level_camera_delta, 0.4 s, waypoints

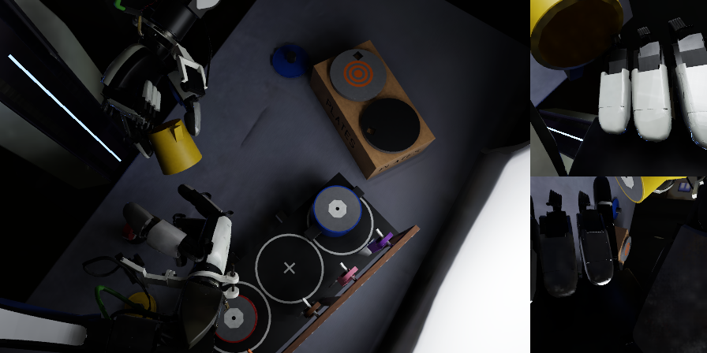R -164 655 150, -39 -27 88, -48 -75 -44, 90, tips 39 129 71, 43 9 79, 22 74 7, 36 73 -8, 46 74 -26. L -152 650 254, 28 77 -57, -90 1 -44, 61, tips 46 -110 68, 46 -24 72, 24 -71 8, 36 -69 -6, 50 -67 -21. Camera 833, 0 96 28, 100 0 0

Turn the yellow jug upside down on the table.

R506503519513501504505t500499500i500500500 L483488486490504495456t500500500
